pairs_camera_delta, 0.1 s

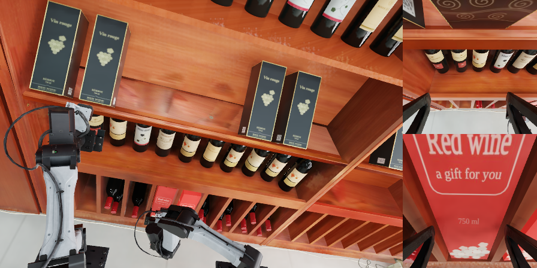R -205 391 1273, -5 -54 84, 97 19 18, 91. L -371 -8 807, -13 -24 96, 96 19 18, 98. Camera 1324, 27 -68 -68

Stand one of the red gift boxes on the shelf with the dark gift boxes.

R: position x=+0 y=+0 z=+1 rotation rx=+0.3 ry=+0.3 rz=-0.1 grip=+1 | L: position x=+0 y=+0 z=+0
